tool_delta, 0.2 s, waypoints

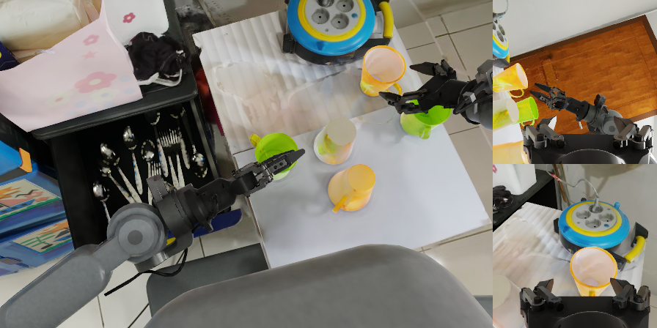R 298 855 427, -46 70 54, 76 -1 65, 88. L 81 730 236, 87 -8 48, 8 -95 -30, 89. Camera 982, 0 96 28, 100 0 0

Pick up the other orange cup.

R485521514498502503501 L500500500500500500501
